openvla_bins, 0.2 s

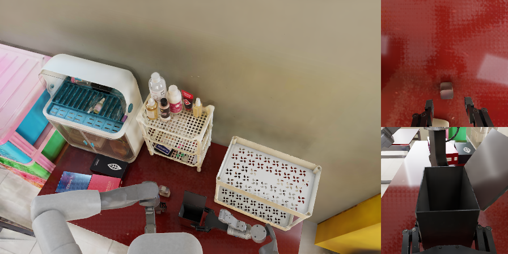R 24 374 1151, -93 -17 32, 31 -82 48, 63. L -148 364 1224, 2 49 87, -100 1 1, 46. Camera 1290, -2 -50 -87

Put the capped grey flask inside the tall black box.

128 128 128 128 128 128 76 130 134 137 127 128 130 158
